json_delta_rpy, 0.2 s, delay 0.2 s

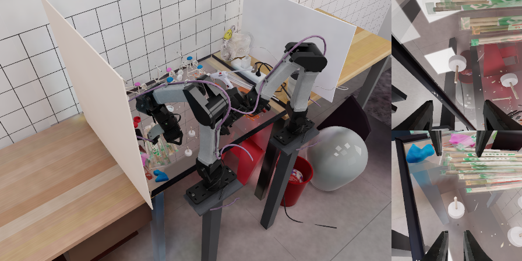R 174 127 101, 29 78 -56, 94 -34 2, 13. L 215 233 108, -13 -32 -94, 94 -34 -1, 43. Camera -520 706 1072, 55 -42 -73, -61 -79 0

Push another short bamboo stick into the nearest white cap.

{"done": true}
